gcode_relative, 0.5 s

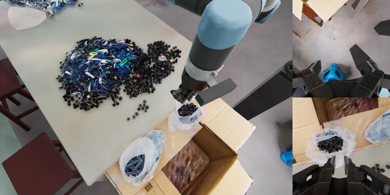R 687 -2 94, 0 0 -100, 97 -26 0, 18. L 326 247 284, -2 0 -100, -68 -73 1, 85. Camera 938 85 552, -30 -34 -89, -75 66 0

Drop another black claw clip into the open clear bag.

T1 G91 G1 X73.2 Y-106.5 Z-43.7 A-0.1 B0.2 C-13.3 S18.5
